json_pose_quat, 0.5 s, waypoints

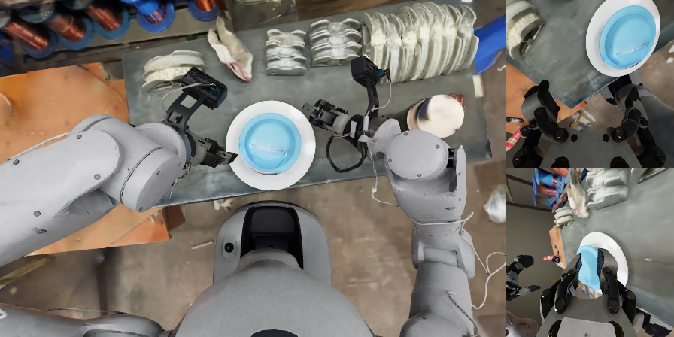R 443 -83 250, 48 64 -60, -3 -67 -74, 27. L 366 134 322, 22 -13 -97, -51 -86 -1, 121. Camera 303 1 836, 1 8 -100, 0 -100 -8
{"right": {"position": [0.443, -0.083, 0.250], "rotation": [0.391, -0.886, 0.113, -0.223], "gripper": 0.027}, "left": {"position": [0.366, 0.134, 0.322], "rotation": [0.032, 0.956, -0.265, 0.126], "gripper": 0.121}}

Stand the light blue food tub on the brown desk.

{"right": {"position": [0.331, -0.111, 0.202], "rotation": [0.499, -0.841, 0.171, -0.123], "gripper": 0.026}, "left": {"position": [0.373, 0.018, 0.277], "rotation": [0.002, 0.955, -0.296, 0.007]}}
